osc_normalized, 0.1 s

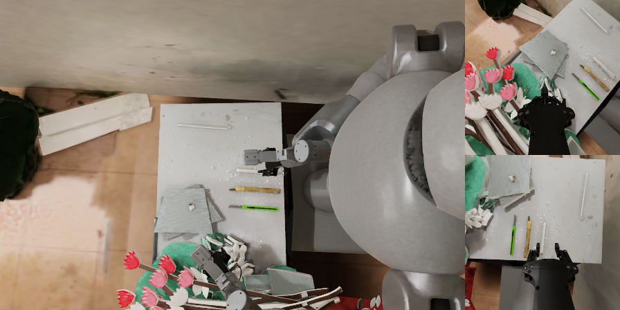R 255 -64 123, 46 4 -89, 10 -100 0, 39. L 404 225 151, 41 -40 -82, -70 -71 -1, 0. Camera 343 85 1283, 1 -15 -99, -100 -5 0

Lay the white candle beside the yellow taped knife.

done
